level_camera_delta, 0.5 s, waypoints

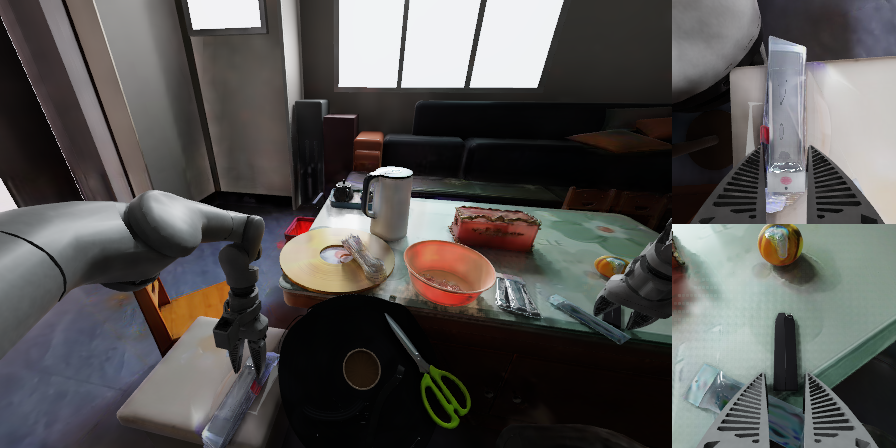R 687 511 491, 32 88 34, 73 1 -69, 50. L -233 674 467, -4 99 -16, -97 0 24, 55. Base. Camera 531, 0 45 89, 100 0 0

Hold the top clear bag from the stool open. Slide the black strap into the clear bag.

R500500500499499500450 L498501500500500500445 B500500500
